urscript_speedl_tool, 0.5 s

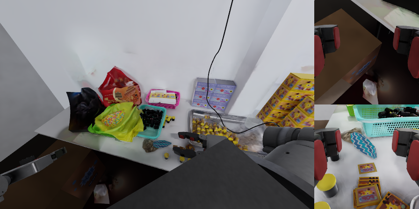R 133 663 408, -87 28 40, 41 -2 91, 106. L -666 651 316, -35 68 64, 88 1 47, 106. Base. Head -27 38. Camera 756, -1 63 78, 100 2 0

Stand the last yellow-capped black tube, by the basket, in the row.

speedl(in_tool([-0.021, 0.264, 0.194, -0.36, 0.00, 0.13]), a=5) # right
rq_move(0) # right
speedl(in_tool([0.000, 0.000, 0.000, 0.00, 0.00, 0.00]), a=5) # left
rq_move(0) # left
set_base([0.000, 0.000, 0.000])
set_head([0.00, 0.00])
